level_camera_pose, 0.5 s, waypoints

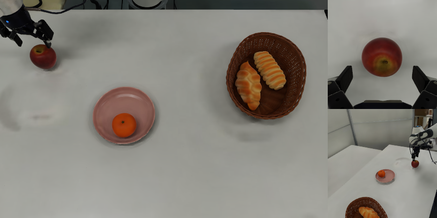R -399 649 520, 1 100 0, -100 1 6, 89. Camera 751, 2 91 42, 100 -3 0
R400662380501600500400501506089

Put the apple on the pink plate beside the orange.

R400681379500600500400500506089
